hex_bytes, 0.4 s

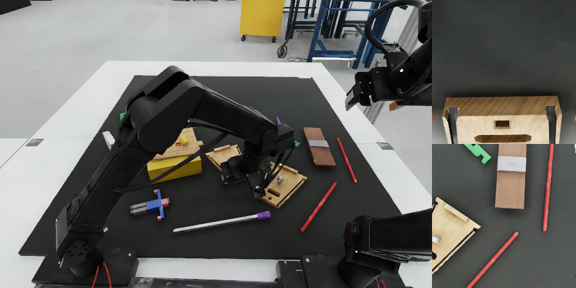R 335 264 436, 1 85 53, 100 0 -2, 90. L 75 549 490, -15 92 35, -92 0 -39, 90. Camera 563, 0 65 76, 100 0 0

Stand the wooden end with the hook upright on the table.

8008008008008008000008018097FA7F47FD80670D
